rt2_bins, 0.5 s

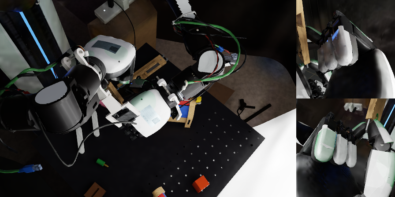R 356 -31 291, -51 -6 -86, 18 -98 -4, 1, tips 38 85 66, 39 58 70, 23 75 4, 40 72 -8, 55 70 -19. L 378 -23 218, -94 -13 -32, 15 -99 -4, 9, tips 19 -89 78, 18 -52 80, 14 -73 18, 31 -73 7, 48 -74 -3. Camera 647 -201 913, -28 30 -91, 73 68 0

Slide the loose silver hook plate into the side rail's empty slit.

0 129 128 127 128 129 128 201 128 128 128 128 128 128 128 128 128 128 128 128 128 128 128 128 128 128 128 128 128 255 128 128 128 128 128 128 128 128 128 128 128 128 128 128 128
